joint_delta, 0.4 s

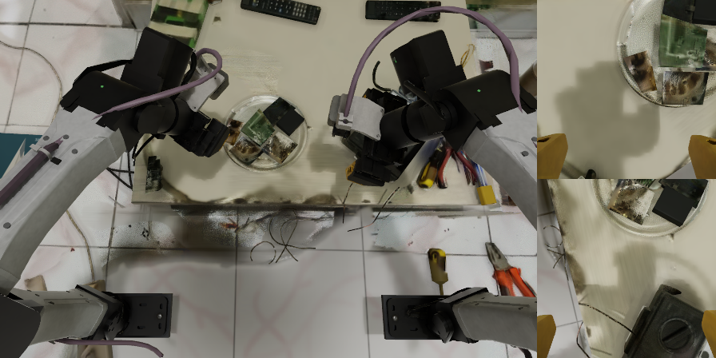R joints 21 92 77 -60 -20 -55, 298 -134 151, 10 41 -91, 98 -21 2, 93. L joints -24 94 76 -50 5 11, 342 142 140, 31 -22 -92, -59 -80 0, 77. Camera 83 16 743, 25 0 -97, 1 -100 0

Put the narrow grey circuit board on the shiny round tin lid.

R605556545550489573501 L610403462429549611500
